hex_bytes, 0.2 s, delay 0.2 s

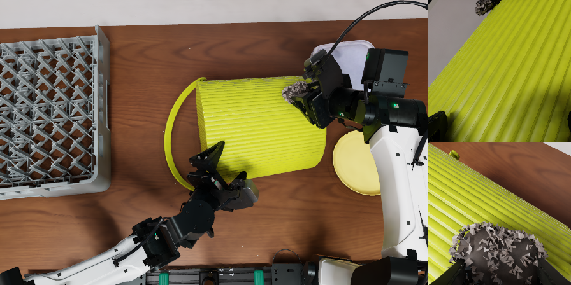R 187 635 321, -51 69 51, 75 8 66, 44. L 36 675 183, 51 24 82, 51 69 -52, 90. Camera 885, 0 95 32, 100 0 0

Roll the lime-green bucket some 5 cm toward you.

8617418638367F27BF97D800800800800800800000
